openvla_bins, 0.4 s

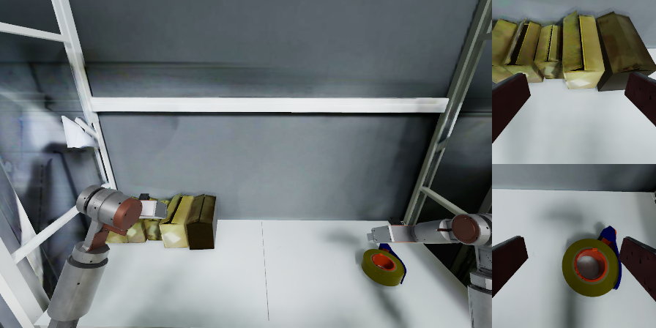R 463 245 715, 1 37 93, 100 0 -1, 84. L -323 170 733, 0 32 95, 100 1 -1, 84. Base. Head 0 23. Camera 686, 0 -92 -39

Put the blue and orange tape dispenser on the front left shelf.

128 128 128 128 128 128 255 128 128 128 128 128 128 255 144 130 128 128 128
